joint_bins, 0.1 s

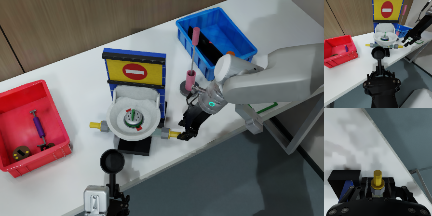R joints 86 20 -106 -71 -93 -49 -2, 513 -3 92, 22 31 -93, -82 57 0, 34. L joints -25 67 70 -101 -62 -16 8, 448 224 84, 81 -45 -38, -46 -88 5, 14. Camera 151 252 830, 50 -26 -83, -46 -89 0

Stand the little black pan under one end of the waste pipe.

128 128 128 128 128 128 128 121 113 117 127 142 126 158 125 0
